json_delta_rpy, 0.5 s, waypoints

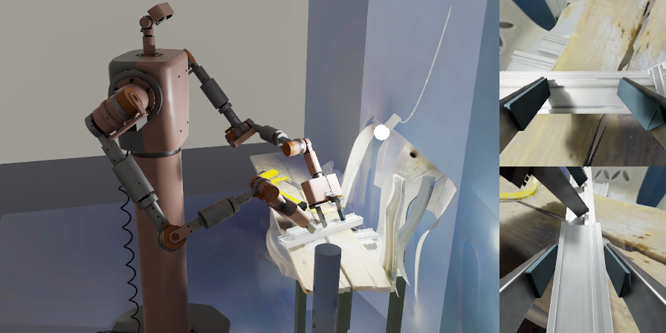R 539 -92 48, 55 45 -70, 64 -77 0, 49. L 634 -10 37, 37 -46 -81, -77 -63 0, 78. Camera 518 -1776 876, -10 93 -34, 99 10 0

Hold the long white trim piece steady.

{"right": {"position": {"x": -8.2, "y": -6.7, "z": 3.5}, "rotation": {"roll": 0.0, "pitch": 0.1, "yaw": -0.1}, "grip": 1.00}, "left": {"position": {"x": -5.5, "y": 5.9, "z": 7.3}, "rotation": {"roll": 0.5, "pitch": 0.6, "yaw": 0.1}, "grip": 0.99}}
